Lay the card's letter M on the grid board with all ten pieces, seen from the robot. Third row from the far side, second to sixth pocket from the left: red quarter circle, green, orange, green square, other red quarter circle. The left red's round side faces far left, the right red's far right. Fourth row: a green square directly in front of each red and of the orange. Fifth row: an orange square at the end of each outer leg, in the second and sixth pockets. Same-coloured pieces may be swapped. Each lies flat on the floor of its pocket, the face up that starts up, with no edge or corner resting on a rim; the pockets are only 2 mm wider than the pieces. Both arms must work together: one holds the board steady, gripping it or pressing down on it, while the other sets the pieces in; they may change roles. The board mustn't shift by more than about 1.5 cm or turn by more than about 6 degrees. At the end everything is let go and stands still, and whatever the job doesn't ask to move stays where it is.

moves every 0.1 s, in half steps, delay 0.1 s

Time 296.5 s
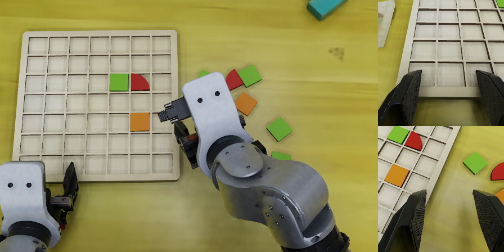C572 R509665307475571566594502533044e541642245 L458671293504554584600498497053e429635221

R574494499514542501500e516514454 L504534474484504503500
R576496499514542501500e518510456 L504534476484504503500
R568500498512538501500 L502534476484504501500
R556502497510534501500 L502534474484504501500
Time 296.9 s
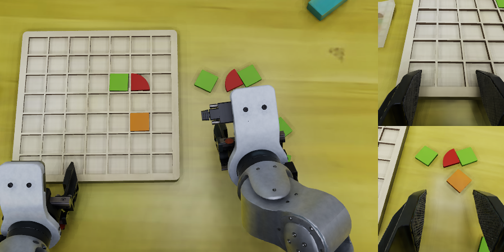C572 R522665306492566575600502508044e543645238 L458671293504554584600498497053e429635221

R538500499508524499500 L504534474484504501500
R534504499508520497500 L504534476484502501500
R532506497506518499500 L504534476484502503500
R528508496504516498500 L502534476484502503500
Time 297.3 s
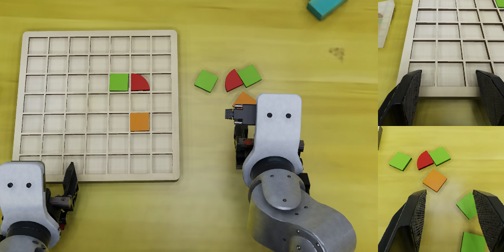C572 R528665307502562578600502495044e543646234 L458671293504554584600498497053e429635221

R522510494502512498500 L504534474484504501500
R520514494502508498500 L504534474484504501500
R518514494502506500500 L504532476486504501500
R516512495500504498500 L504534476484502503500
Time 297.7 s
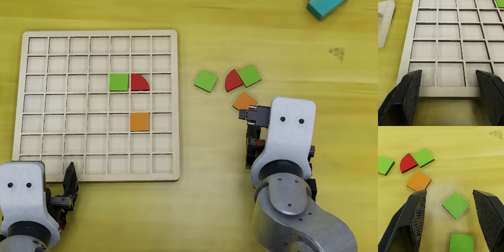C572 R533667306509560579599502487044e544646231 L458671293504554584600498497053e429635221

R512514495 L504534474484502503500
R510518495 L504534474484504503500
R509520493 L502534474484504503500
R505516493 L502534474484504503500
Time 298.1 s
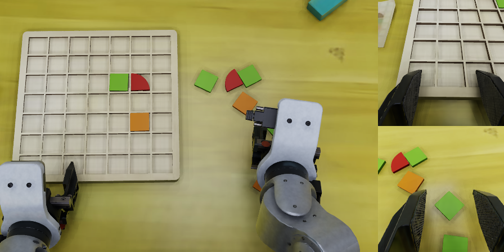C572 R535668307510560579599502486044e544646231 L458671293504554584600498497053e429635221

R501510494 L504534474484504503500
R499506494 L502534474484504503500
R499506494 L502534474484504503500
R499506494 L504534474484504503500
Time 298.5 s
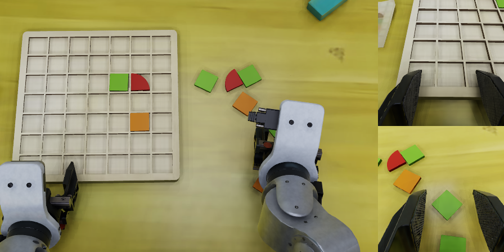C572 R535669306510560579599502486044e545646230 L458671293504554584600498497053e429635221

R499506494 L504534474484504503500
R499506494 L502534474484502503500
R499506494 L502534474484502503500
R499506494 L502534474484504503500
R500502496 L504534474484504501500
L504534476484504501500
L502534476484502503500
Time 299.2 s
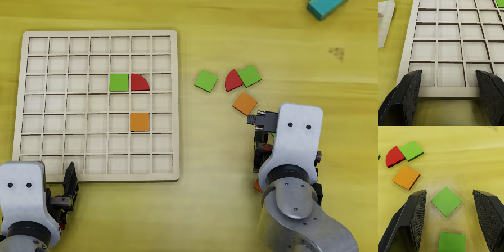C572 R535670306510561579599501486044e545646229 L458671293504554584600498497053e429635221

L502534474484502503500
R498516498 L504534474484504501500
R498532498 L504534476484504503500
R500534498 L504534474484504503500
R502526498 L502534474484502503500
R500514498 L502534474484502503500
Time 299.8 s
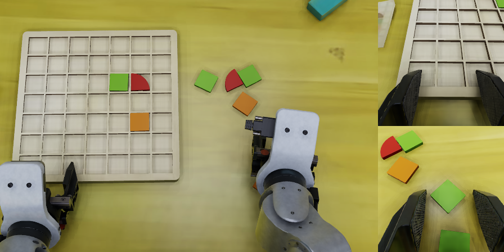C572 R535674305510561579599501486044e545646228 L458671293504554584600498497053e429635221

R500508498 L502534474484504503500
R500508496500502500482 L504534476484504501500
R500508496498502500482 L502534474484502503500
R502508496498502500489 L504534474484502503500
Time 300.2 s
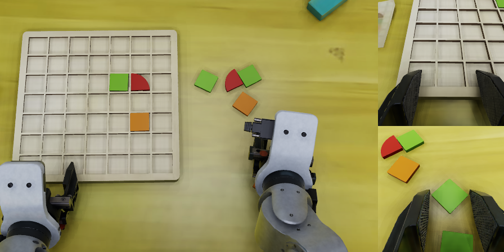C572 R534674306510559580599502486033e545646228 L458671293504554584600498497053e429635221

R502508496498500498493 L502534474484502503500
R502508496498500498493 L504534474484504501500
R502508496496500498493 L504534474484504501500
R501500494 L502534476484504503500
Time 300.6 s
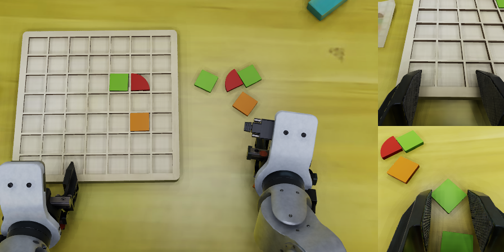C572 R534674306510559580599502486033e545646228 L458671293504554584600498497053e429635221

R501492494 L504534474484504503500
R502480496 L504534474484504503500
R500470500 L504534474484504503500
R484464503500496502490 L502534474484504503500
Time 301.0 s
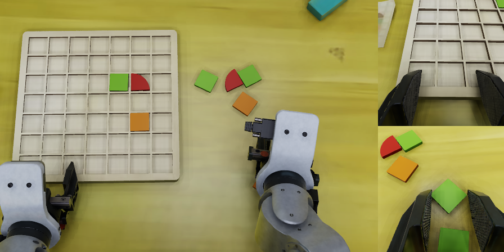C572 R535672305511561579599501486033e544646229 L458671293504554584600498497053e429635221

R470462503498490502490 L502534474484504503500
R444466507494478503504 L504534476484504503500
R426472507490468501500 L504534474484502501500
R444488503492476501490 L502534474484502503500
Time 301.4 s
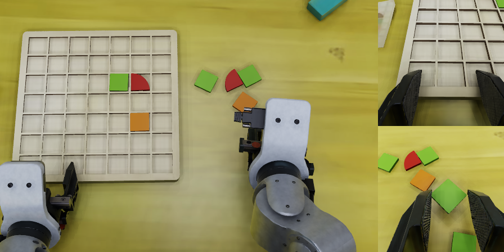C572 R528665307502562579600500496033e543645234 L458671293504554584600498497053e429635221

R440496501490474501490 L502534476484504503500
R428496504490468501504 L504534474484504503500
R436496504490472501500 L504534474484504503500
R432502502488470499490 L502534474484504503500
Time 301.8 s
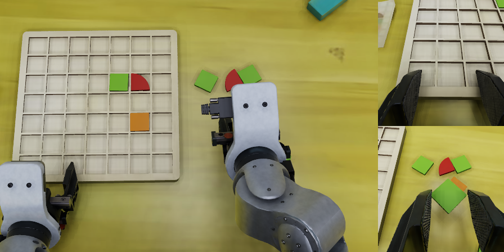C572 R517663309490564576599500512033e541644241 L458671293504554584600498497053e429635221

R424502503488466499490 L502534474484504503500
R434502504490470499504 L502534474484504503500
R434508500488470497500 L502534476484502503500
R424506503488466497490 L504534476484502501500
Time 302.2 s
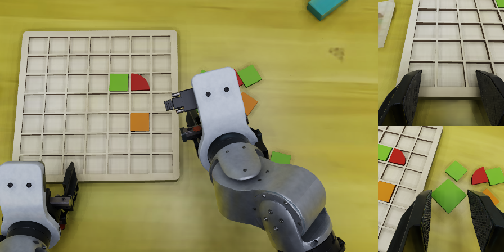C572 R507662310479568570596499529033e539641248 L458671293504554584600498497053e429635221

R432506504490472499490 L502534474484502503500
R432510502490470497504 L504534474484504503500
R424510505490468497500 L504534474484504503500
R436504508492472499490 L504534476484504503500
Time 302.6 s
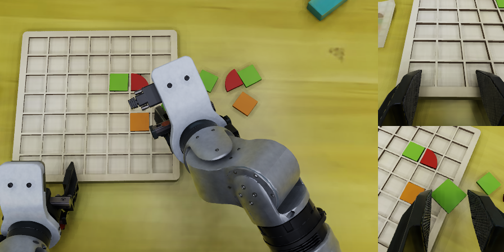C572 R496663311469572563589500545033e536638254 L458671293504554584600498497053e429635221

R438510506492474497490 L504534476484504503500
R434510506492472497504 L502534474484504503500
R451506508496480496500 L502534474484504503500
R456510504494482499490 L504534474484504503500
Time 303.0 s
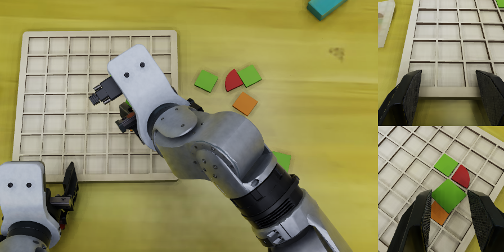C572 R484664313460575552580500561033e532632261 L458671293504554584600498497053e429635221

R458510506496482498490 L504534476484502503500
R459506508496482498504 L502534476484502503500
R466508507498488498500 L502534474484504503500
R472508504498494500490 L504534474484504503500
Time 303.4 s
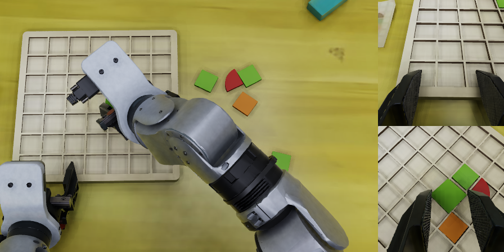C572 R478666314457577546573500568033e529628264 L458671293504554584600498497053e429635221

R474504506 L504534474484504501500
R479502508500496500504 L504534474484504501500
R483498508 L504534474484504501500
R486502505502498500490 L502534474484504503500
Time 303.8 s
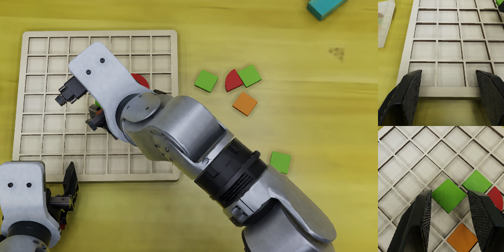C572 R475668314456578544572501570033e526626265 L458671293504554584600498497053e429635221

R486504503 L502534474484502503500
R486506505502500502504 L504534474484502501500
R490504505 L504534474484502501500
R492498505502500502490 L504534474484504501500
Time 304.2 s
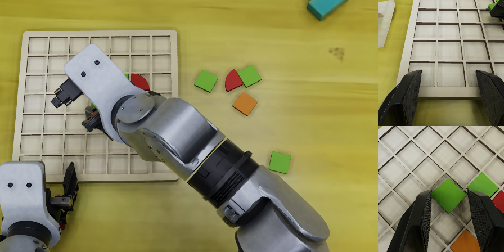C572 R474670314456578544572500570033e524626265 L458671293504554584600498497053e429635221

R492492505 L504534474484504503500
R492492503502500502504 L504534474484504501500
R494492503 L502534474484504501500
R494492503500500502490 L502534474484502503500
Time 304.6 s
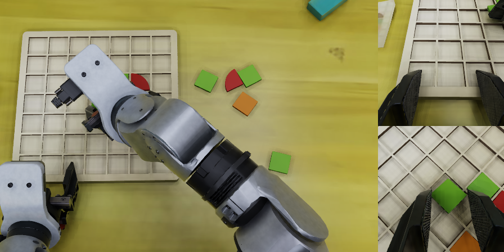C572 R474670314456578545572500570033e524626265 L458671293504554584600498497053e429635221

R494492503 L502534476484502503500
R494492503500500502504 L504534476484502503500
R494492503 L504534474484504503500
R494492503500500502490 L504534474484504503500
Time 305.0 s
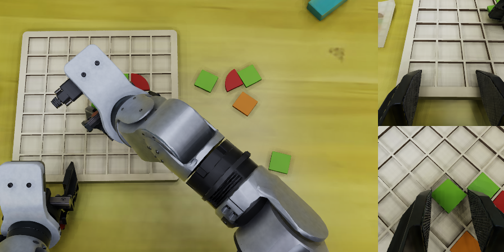C572 R474670314456578545572500570033e524626265 L458671293504554584600498497053e429635221

R496494502 L504534474484504503500
R496494502500500502504 L504534474484504503500
R496494502 L504534474484504503500
R496494502502500502490 L504534476484504501500
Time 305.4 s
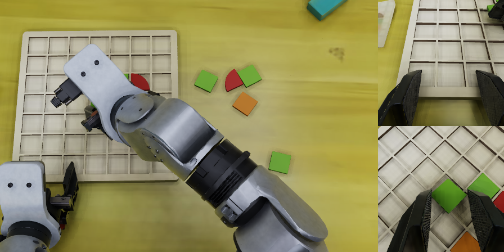C572 R474670314456578545572500570033e524626265 L458671293504554584600498497053e429635221

R496494502 L502534474484504503500
R496494502500500502504 L504534474484504503500
R496494502 L504534474484504503500
R496494502500500502490 L502534474484504503500
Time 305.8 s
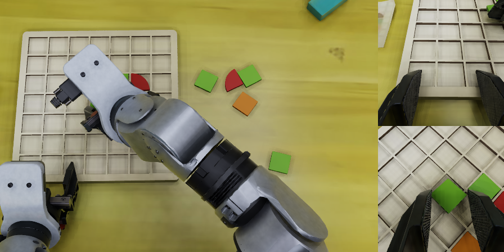C572 R474670314456578545572501570033e524626265 L458671293504554584600498497053e429635221

R496494502 L502534474484504503500
R496494504502500502504 L504534476484504501500
R496494504 L504534476484502501500
R496494502502500502490 L504534474484502503500
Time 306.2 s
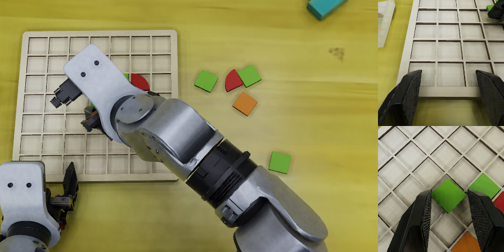C572 R474670314456578545572501570033e524626265 L458671293504554584600498497053e429635221

R496494502 L504534474484504503500
R496494502500500500504 L504534474484504503500
R496494502 L504534474484504503500
R498496502500500500490 L504534476484504503500
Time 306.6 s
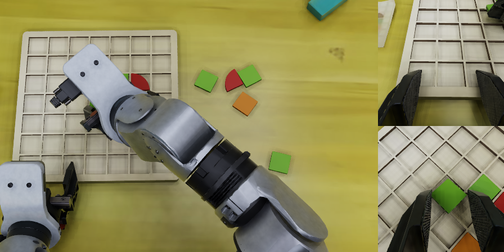C572 R474669314456578545572501570033e524626265 L458671293504554584600498497053e429635221

R498496500 L504534474484504501500
R496494502500500502504 L502534474484504503500
R496494502 L504534476484504503500
R496502502500500502490 L504534474484504501500
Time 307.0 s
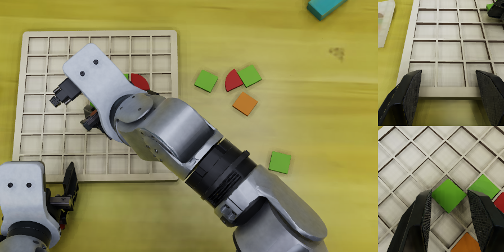C572 R474669315456578545572500570033e524626265 L458671293504554584600498497053e429635221

R496510502498498502490 L502534474484504503500
R496512504500498502504 L504534476484504503500
R496514502 L502534476484502503500
R494504505502500502490 L502534474484502503500
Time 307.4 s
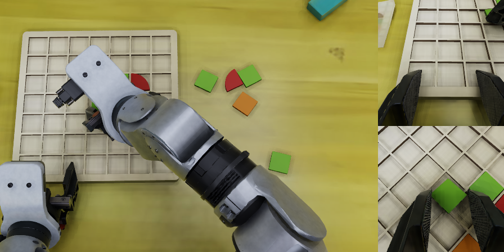C572 R474672315455578544571502570033e524626265 L458671293504554584600498497053e429635221

R496502502 L504534476484502501500
R496500504500500500504 L504534476484504501500
R493500507 L504534474484504503500
R490500503500500498490 L504534474484504501500
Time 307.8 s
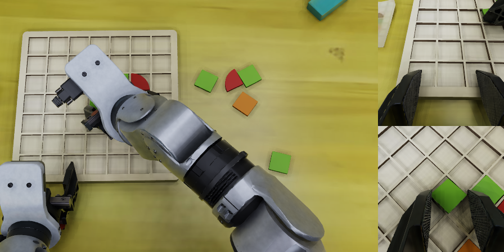C572 R473672316454577544571502570033e523625265 L458671293504554584600498497053e429635221

R488500499 L504534474484504503500
R492500499500500498504 L504534474484504503500
R494500499 L504534474484504503500
R496498498498500500514 L504534476484504501500
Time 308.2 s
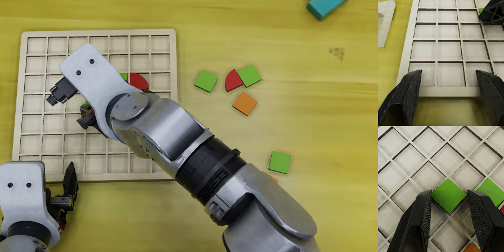C572 R472672316455578544571501570033e521624265 L458671293504554584600498497053e429635221

R498496500500500502512 L504534474484504501500
R498492500500500502507 L504534474484504501500
R498490500 L504534476484504503500
R500490502 L504534474484504503500
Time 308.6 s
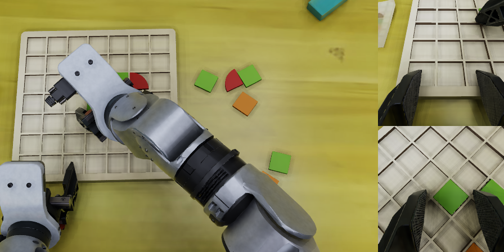C572 R471671315455578544571501571044e521625265 L458671293504554584600498497053e429635221

R500494504 L504534474484504501500
R498494502 L504534476484504501500
R498496502 L504534476484504503500
R498496502 L504534474484502503500
R498496502 L504534474484502501500
R498496502 L504534476484504501500
